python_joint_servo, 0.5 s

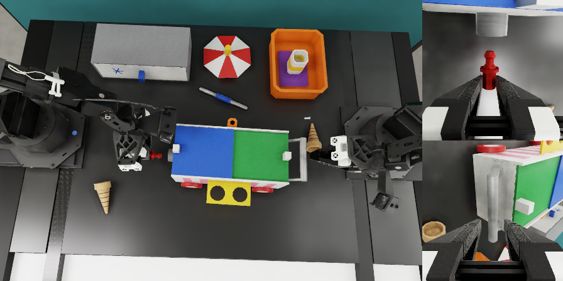R joints 45 -41 64 -46 45 -16, -80 -234 138, 2 71 -71, 3 71 71, 30. L joints -2 -7 48 -23 39 14, -64 175 54, -26 -21 -94, -97 2 26, 15. Camera -219 13 791, 26 0 -97, 3 -100 1
right.servo_j([0.787, -0.724, 1.117, -0.809, 0.783, -0.275])
right.gripper.move(0.030)
left.servo_j([-0.040, -0.126, 0.841, -0.404, 0.677, 0.237])
left.gripper.move(0.015)

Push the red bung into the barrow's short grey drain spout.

right.gripper.move(0.029)
left.servo_j([-0.038, -0.114, 0.804, -0.399, 0.676, 0.229])
left.gripper.move(0.000)
